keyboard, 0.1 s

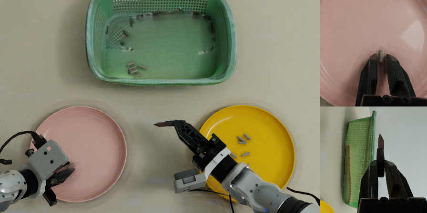R 35 828 221, -70 5 71, -1 -100 6, 11. L -185 909 156, 51 77 39, 63 -4 -77, 14. Camera 927, 0 95 30, 100 0 0

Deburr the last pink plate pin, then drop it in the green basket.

R> x11 L> x3
